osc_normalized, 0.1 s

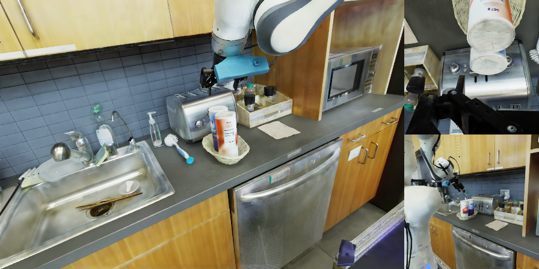R 532 264 276, 55 -16 -82, 26 96 0, 87. Camera -36 613 435, 83 -37 -42, -46 -88 -14

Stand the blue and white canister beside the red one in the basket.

done
